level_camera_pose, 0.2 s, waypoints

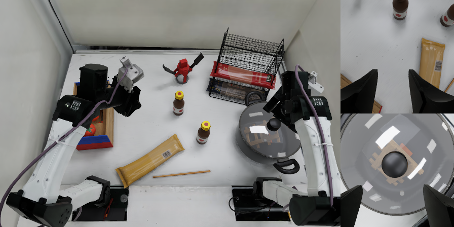R 399 720 393, 40 80 44, 71 3 -70, 77. L -116 658 419, 59 58 56, 69 0 -72, 40. Camera 951, 1 87 49, 100 -1 0
R600680348540580544571503430077 L471664355559558556569500428040

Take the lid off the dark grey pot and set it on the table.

R600686349540582541572500431078
